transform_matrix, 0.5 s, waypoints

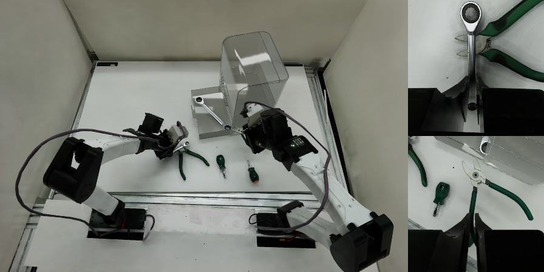R 255 -163 169, 58 41 -71, 58 -81 0, 6. L 271 138 19, 26 -50 -82, -86 -51 4, 9. Camera -130 -24 913, 47 2 -88, 3 -100 -1
right matrix: 0.574 0.582 0.575 0.255 0.411 -0.813 0.412 -0.163 0.708 0.000 -0.706 0.169; gripper: 0.006
left matrix: 0.442 -0.858 0.263 0.271 -0.696 -0.513 -0.502 0.138 0.565 0.039 -0.824 0.019; gripper: 0.009

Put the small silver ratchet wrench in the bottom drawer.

right matrix: 0.575 0.582 0.575 0.255 0.411 -0.813 0.412 -0.163 0.707 -0.001 -0.707 0.169; gripper: 0.000
left matrix: 0.423 -0.858 0.291 0.279 -0.683 -0.513 -0.520 0.134 0.596 0.021 -0.803 0.036; gripper: 0.000
